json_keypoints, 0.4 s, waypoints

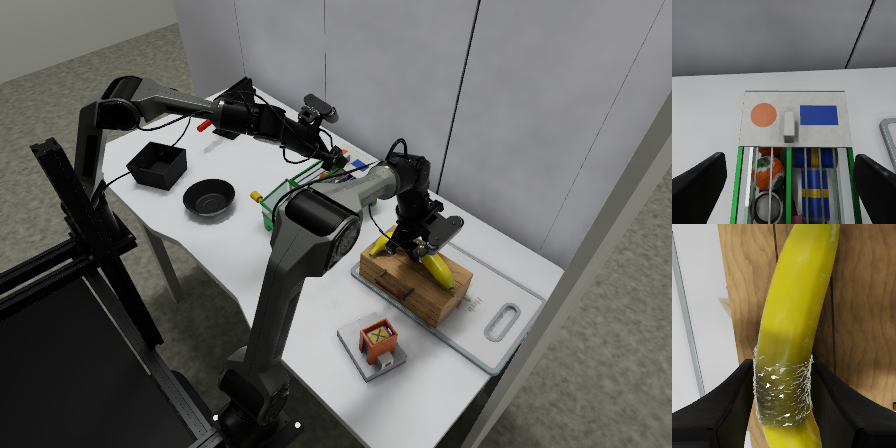R 435 -284 109, 20 -21 -96, -98 4 -21, 36. L 453 14 183, 72 -2 -70, -3 -100 0, 90. Camera -122 -603 836, 48 49 -73, 72 -70 0
{"right": {"points": [410.9, -258.9, 224.1, 462.1, -284.8, 115.0, 407.1, -282.3, 103.1]}, "left": {"points": [367.1, 17.1, 266.8, 451.4, -40.9, 183.3, 455.2, 69.5, 183.4]}}

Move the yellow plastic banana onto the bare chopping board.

{"right": {"points": [411.3, -260.3, 254.0, 459.3, -286.6, 144.2, 409.5, -284.5, 133.7]}, "left": {"points": [367.0, 17.4, 266.8, 451.4, -40.3, 183.4, 455.1, 69.3, 183.5]}}
